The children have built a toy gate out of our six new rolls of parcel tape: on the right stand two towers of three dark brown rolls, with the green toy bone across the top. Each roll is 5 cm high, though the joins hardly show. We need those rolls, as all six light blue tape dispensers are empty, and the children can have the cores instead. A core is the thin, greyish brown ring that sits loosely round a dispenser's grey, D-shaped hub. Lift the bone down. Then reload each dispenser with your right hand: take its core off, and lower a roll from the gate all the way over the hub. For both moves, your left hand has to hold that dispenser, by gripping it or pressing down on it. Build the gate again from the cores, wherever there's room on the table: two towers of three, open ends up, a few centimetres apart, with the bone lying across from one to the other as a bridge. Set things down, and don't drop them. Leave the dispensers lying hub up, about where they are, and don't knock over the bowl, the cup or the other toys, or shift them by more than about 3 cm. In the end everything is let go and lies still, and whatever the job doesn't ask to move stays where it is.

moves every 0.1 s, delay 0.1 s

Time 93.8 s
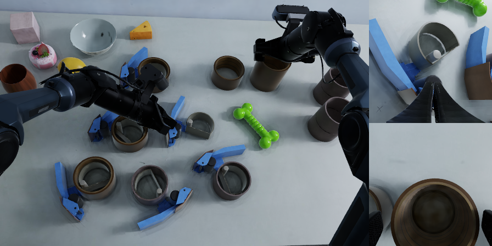C562 R575652383498589545600502502099 L510662333574567503546452425002

R501519501 L498509497
R501512501 L498509497
R502507500 L498509497
R502504500500501501479 L498509497
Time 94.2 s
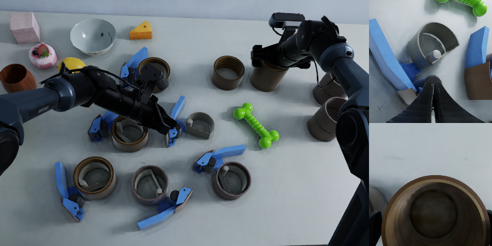C562 R575657383498589545600502502099 L510662333574567503546452425002

R502503500500501501479 L498509497
R501502500500501501489 L499509497
R501502500500501501491 L498509497
R501502500500501501491 L498509497
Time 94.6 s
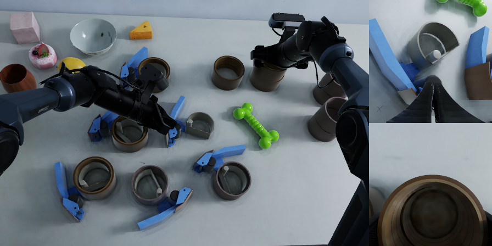C562 R574657383498589545600502502087 L510662333574567503546452425002

R501502500500500500491 L498509497
R501488499 L498509497
R501474499 L498509497
R487469486501493500490 L498509497
R473465475503486500490 L498509497
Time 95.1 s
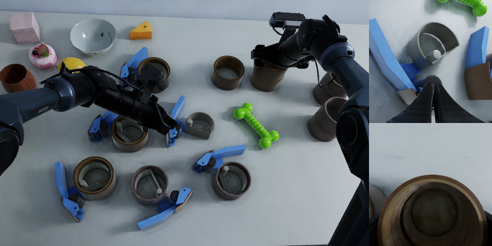C562 R574655383497590544600502502087 L510662333574567503546452425002

R455474462504478500490 L498509497
R441485454505472500490 L498509497
R434493450506469500490 L498509497
R434495449506468500490 L498509497
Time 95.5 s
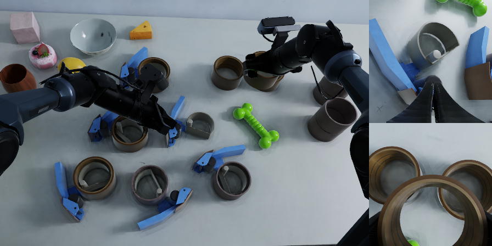C562 R561650369486589543597504524087 L510662333574567503546452425002

R435495450507468501490 L498509497
R435494450507468501490 L498509497
R436495450507468502490 L499509497
R437495451506469502490 L499509497
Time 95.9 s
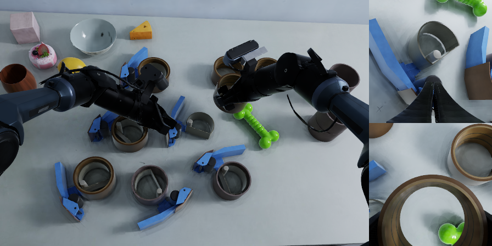C562 R540651351469587538582504557087 L510662333574567503546452425002

R452500463505476502490 L498509497
R466506474504483501490 L498509497
R482503488503491501490 L498509497
R492499496503496501490 L498509497
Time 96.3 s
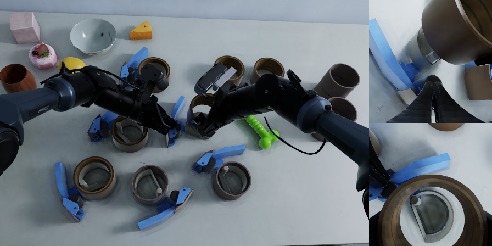C562 R525653338459585531565504576087 L510662333574567503546452425002

R496495500503498501490 L498509497
R498495500 L498509497
R498495500 L498509497
R498495500 L498509497
